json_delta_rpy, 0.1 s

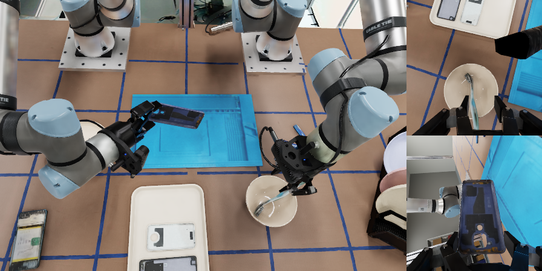R 442 -90 186, -74 59 -32, 16 -30 -94, 76. L 639 239 168, 7 -21 -98, -96 -28 -1, 45. Camera 853 -12 814, -48 7 -88, 4 100 7

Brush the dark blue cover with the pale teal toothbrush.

{"right": {"position": {"x": -6.4, "y": 0.7, "z": 26.3}, "rotation": {"roll": -3.6, "pitch": 11.4, "yaw": 0.8}, "grip": 0.41}, "left": {"position": {"x": -1.7, "y": 11.0, "z": -6.7}, "rotation": {"roll": -0.3, "pitch": 0.1, "yaw": 0.6}, "grip": 0.37}}
